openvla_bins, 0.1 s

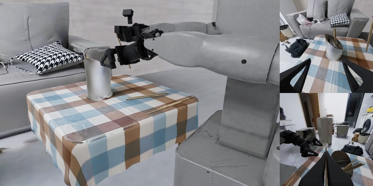R -90 -245 876, -46 32 -83, -89 -12 44, 3. L -105 -120 773, -74 17 65, 61 -23 76, 89. Camera 329, 0 -94 -33

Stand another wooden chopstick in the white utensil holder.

117 120 125 116 135 132 0 128 128 128 128 128 128 253
